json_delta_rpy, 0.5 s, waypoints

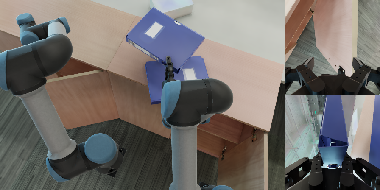R 499 152 172, 91 43 0, 0 0 -100, 34. L 313 776 4, -29 -23 -93, -78 -50 37, 85. Camera -133 15 1213, 37 16 -91, 39 -92 0

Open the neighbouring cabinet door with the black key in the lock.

{"right": {"position": {"x": 0.9, "y": -0.1, "z": 0.1}, "rotation": {"roll": -0.1, "pitch": 0.1, "yaw": -0.3}, "grip": 0.00}, "left": {"position": {"x": -6.8, "y": -2.8, "z": -57.3}, "rotation": {"roll": -0.2, "pitch": 0.6, "yaw": 0.0}, "grip": 0.99}}
